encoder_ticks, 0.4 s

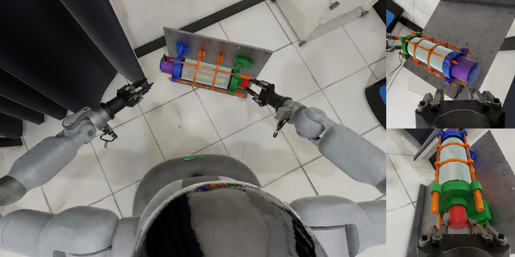R joints -57 18 -10 108 1 0 -4, 470 -217 320, 68 53 -51, 69 -22 69, 34. L joints 38 -19 34 -96 92 16 -29, 474 170 375, 62 -77 -16, 62 60 -50, 43. Camera 123 19 1268, 18 -1 -98, -6 -100 0
1395,2253,1937,3277,2062,2045,2000,34,2485,1832,2439,959,3096,2234,1717,43

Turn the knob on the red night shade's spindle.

1500,2272,1961,3234,2239,1993,1732,0,2485,1832,2439,959,3096,2234,1717,43
